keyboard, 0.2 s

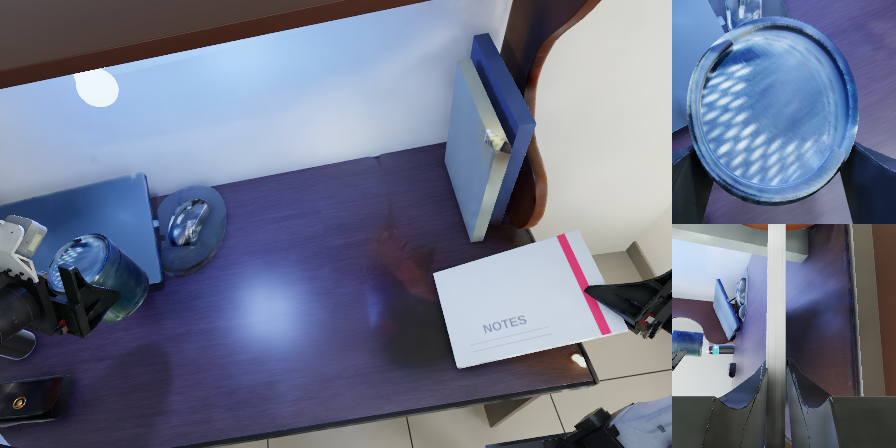R 318 653 260, -59 18 79, 33 94 3, 12. L -435 510 249, 26 54 80, 95 -1 -30, 84. Camera 738, -12 84 54, 99 14 0

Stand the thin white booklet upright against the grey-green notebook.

R> a11 r24 s1 l6 x12 L> x17
